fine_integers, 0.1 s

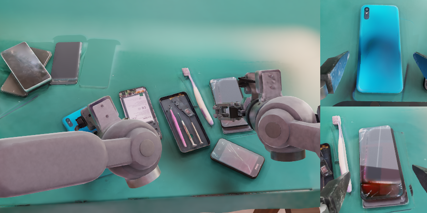R 654 -167 59, 66 6 -74, 9 -100 0, 88. L 584 170 54, 55 33 -77, 51 -86 0, 88. Camera 103 45 853, 57 -3 -82, -5 -100 0
65427,-16680,5856,-29021,-1394,-11112,8771,58399,16957,5389,-26920,-7428,-9802,8794

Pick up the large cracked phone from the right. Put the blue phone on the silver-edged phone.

65439,-16687,5863,-29011,-1392,-11111,8815,58422,16963,5222,-26933,-7360,-9832,8820
